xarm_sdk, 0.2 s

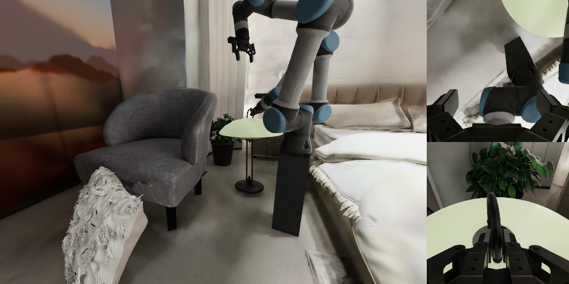R 316 -58 552, 64 -58 -50, -67 -74 0, 11. L 302 222 868, -21 14 -97, -54 -84 0, 85. Camera -26 1219 664, 45 -86 -24, -88 -47 0
right.set_servo_cartesian([316.1, -57.5, 552.3, -179.9, -60.0, -42.4])
right.set_gripper_position(113)
left.set_servo_cartesian([301.7, 222.5, 868.4, -179.8, 14.8, -32.7])
left.set_gripper_position(848)

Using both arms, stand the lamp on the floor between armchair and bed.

right.set_servo_cartesian([315.5, -58.9, 548.4, -180.2, -60.0, -42.2])
right.set_gripper_position(3)
left.set_gripper_position(847)
